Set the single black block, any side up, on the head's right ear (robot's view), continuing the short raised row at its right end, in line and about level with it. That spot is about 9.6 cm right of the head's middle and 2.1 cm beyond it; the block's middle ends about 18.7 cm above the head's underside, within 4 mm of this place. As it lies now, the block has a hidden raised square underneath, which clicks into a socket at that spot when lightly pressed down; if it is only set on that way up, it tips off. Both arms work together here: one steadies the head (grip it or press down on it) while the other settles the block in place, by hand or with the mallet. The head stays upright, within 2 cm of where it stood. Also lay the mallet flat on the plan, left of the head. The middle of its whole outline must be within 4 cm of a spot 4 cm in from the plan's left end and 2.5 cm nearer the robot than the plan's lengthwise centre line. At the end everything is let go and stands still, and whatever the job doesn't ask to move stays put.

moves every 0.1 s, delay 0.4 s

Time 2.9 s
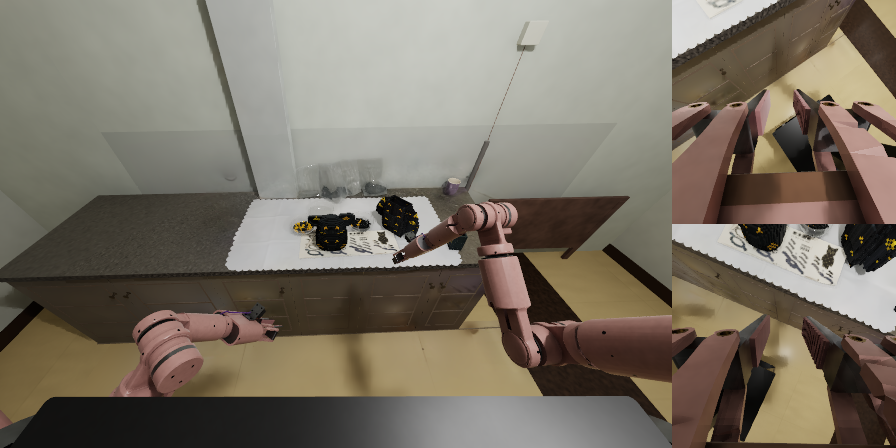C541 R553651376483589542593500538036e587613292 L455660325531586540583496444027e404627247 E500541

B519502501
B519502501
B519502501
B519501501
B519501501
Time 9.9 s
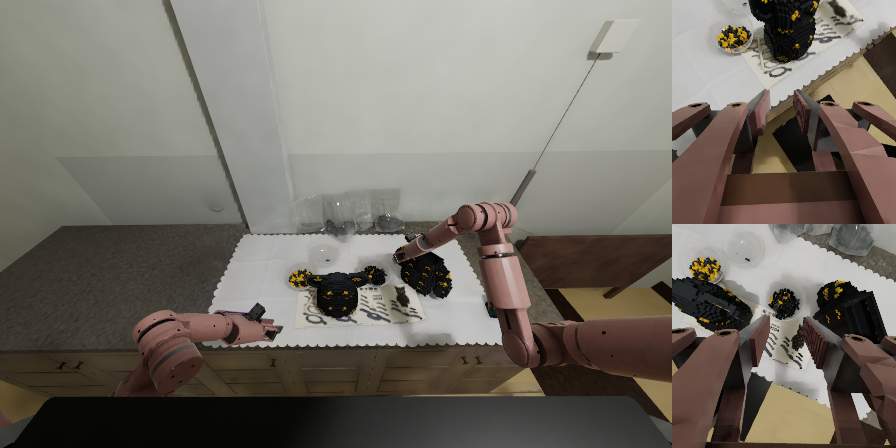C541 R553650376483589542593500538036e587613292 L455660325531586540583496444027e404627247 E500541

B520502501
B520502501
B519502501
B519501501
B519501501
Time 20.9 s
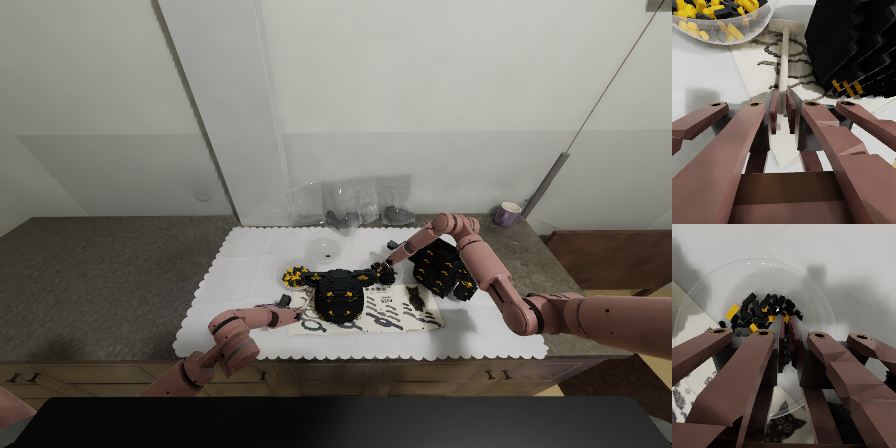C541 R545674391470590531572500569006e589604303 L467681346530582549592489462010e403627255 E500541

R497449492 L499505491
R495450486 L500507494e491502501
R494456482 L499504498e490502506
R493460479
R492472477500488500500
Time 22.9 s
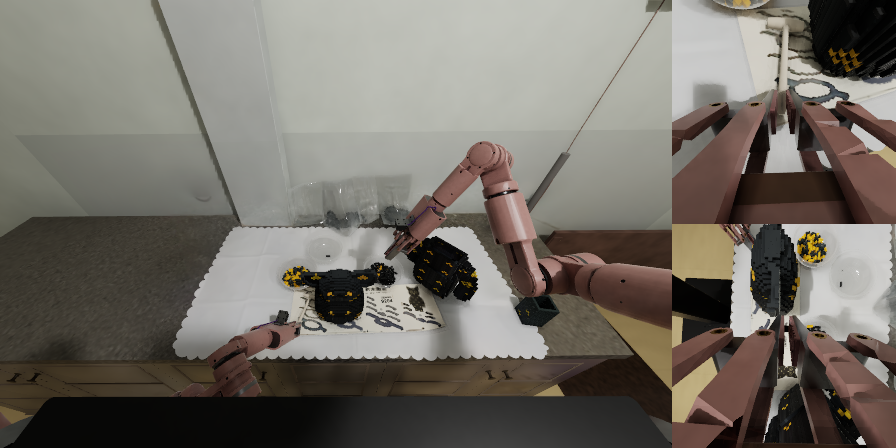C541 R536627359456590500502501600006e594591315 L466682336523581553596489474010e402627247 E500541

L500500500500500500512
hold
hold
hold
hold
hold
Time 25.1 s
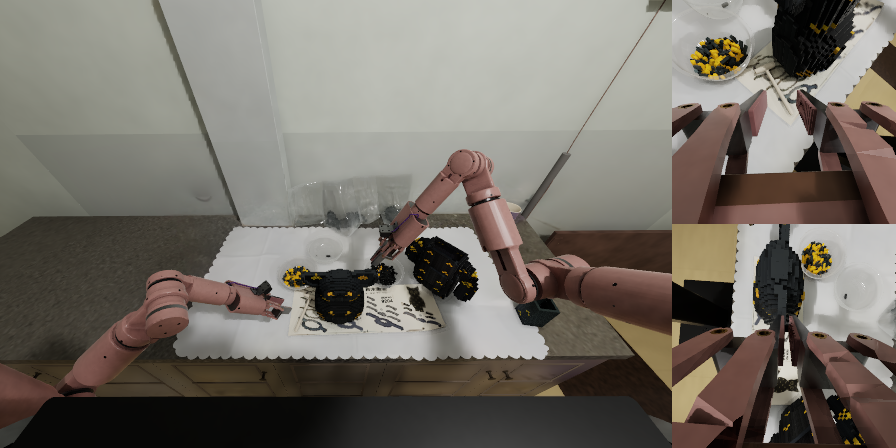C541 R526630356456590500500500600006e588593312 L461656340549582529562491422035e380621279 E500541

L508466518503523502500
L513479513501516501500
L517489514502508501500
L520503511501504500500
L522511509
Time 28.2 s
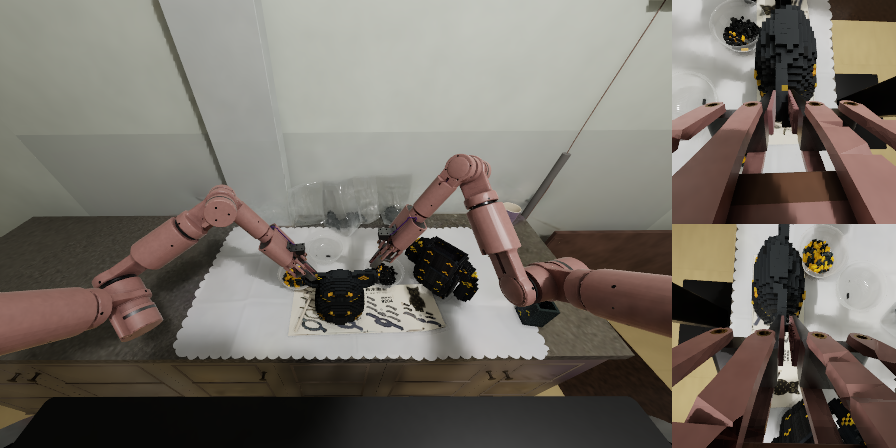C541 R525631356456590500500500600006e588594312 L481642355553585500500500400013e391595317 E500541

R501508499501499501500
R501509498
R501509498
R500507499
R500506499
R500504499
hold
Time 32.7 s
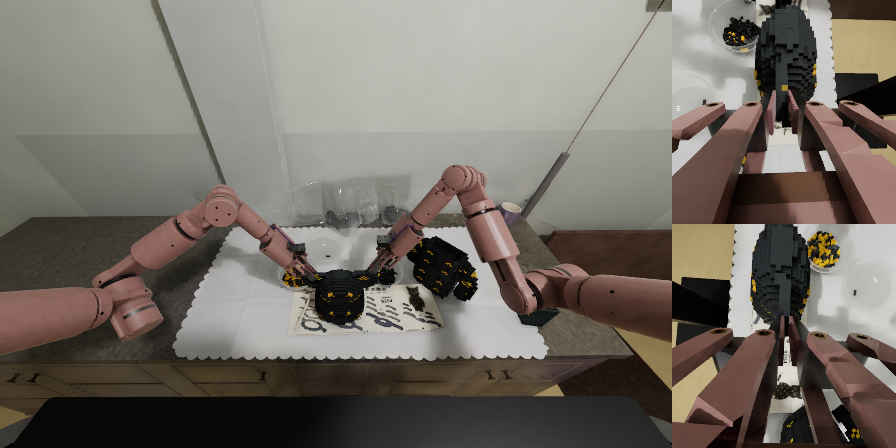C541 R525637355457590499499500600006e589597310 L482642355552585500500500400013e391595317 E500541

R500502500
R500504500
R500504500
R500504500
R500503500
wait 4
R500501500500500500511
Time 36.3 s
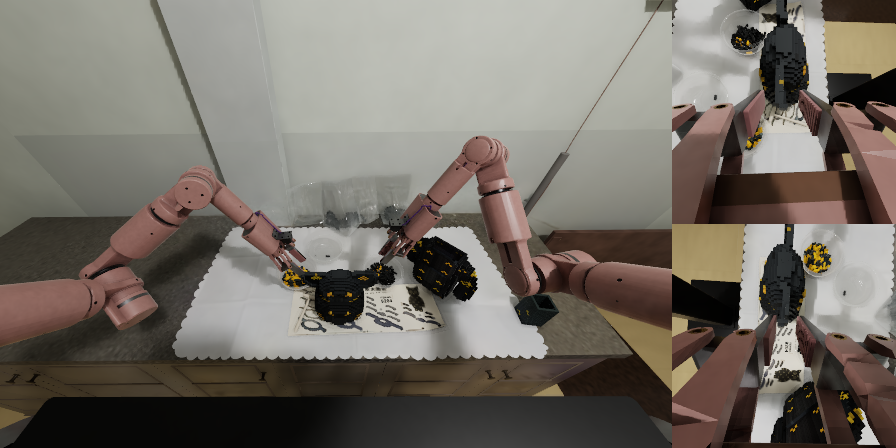C541 R531622354457590499500501600022e590590315 L474630355553585500500500400039e387591319 E500541

hold
hold
hold
hold
hold
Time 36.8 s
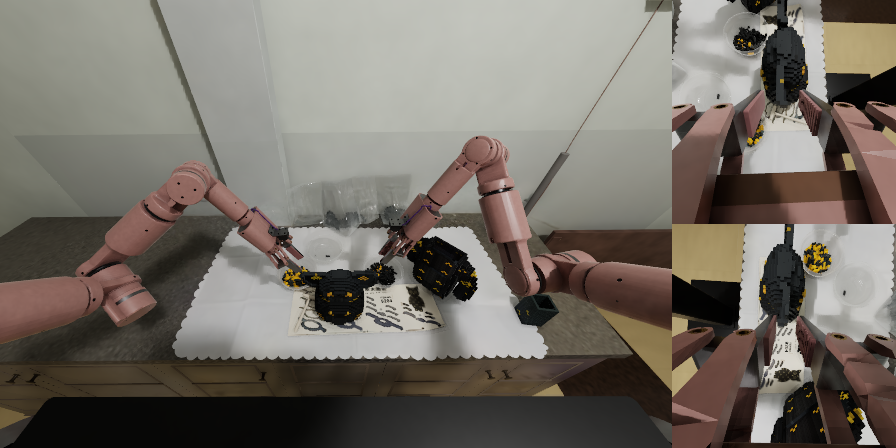C541 R531622354457590499500501600022e590590315 L473628355553585500500500400039e386590320 E500541

hold
hold
hold
hold
hold
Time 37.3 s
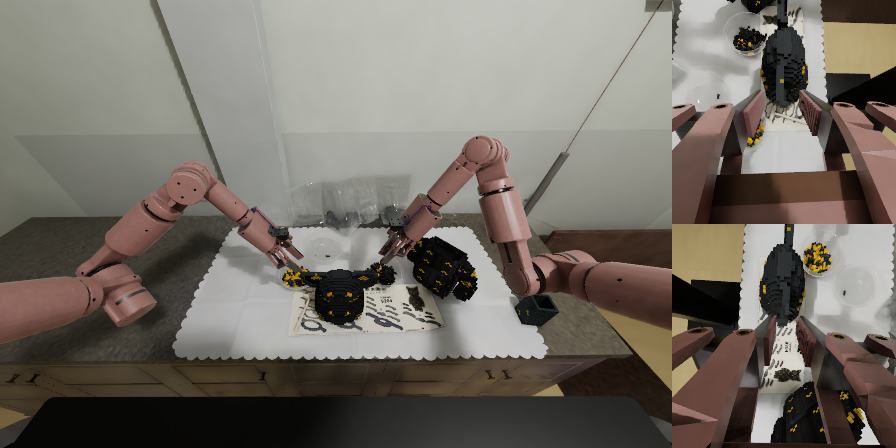C541 R531622355457590499500501600022e590590315 L473628355553585500500500400039e386590320 E500541

hold
hold
hold
hold
hold
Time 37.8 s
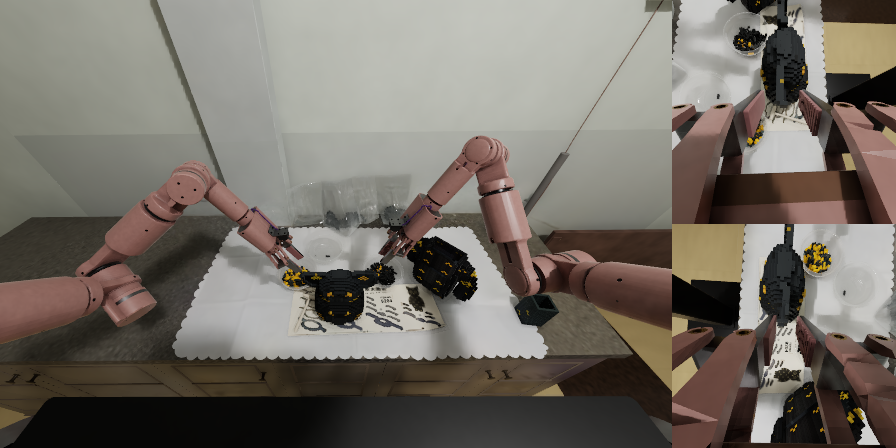C541 R531622355457590499500501600022e590590315 L473628355553585500500500400039e386590320 E500541

done
